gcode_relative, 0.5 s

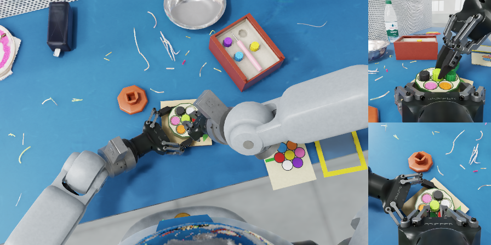R 353 -42 54, 37 34 -87, 67 -74 0, 21. L 359 -45 21, 41 -85 -33, -90 -44 0, 90. Camera 80 2 1021, 27 -4 -96, -13 -99 0

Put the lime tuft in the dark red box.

T1 G91 G1 X29.8 Y-25.0 Z50.1 A-0.3 B-0.1 C-7.3 S0.0
T2 G91 G1 X0.0 Y0.0 Z0.0 A0.0 B0.0 C0.0 S49.4
